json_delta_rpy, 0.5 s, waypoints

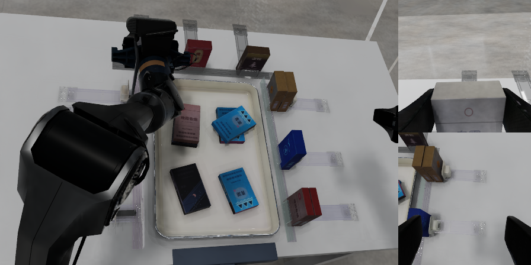R 275 -285 250, 63 5 -77, 6 -100 -2, 73. L 500 135 146, 94 4 -34, 3 -100 -2, 55. Camera -8 199 719, 45 -23 -87, -9 -97 21

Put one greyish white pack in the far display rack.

{"right": {"grip": 0.71}, "left": {"position": {"x": 35.6, "y": 0.7, "z": -21.6}, "rotation": {"roll": 0.2, "pitch": -14.3, "yaw": -2.6}, "grip": 0.49}}
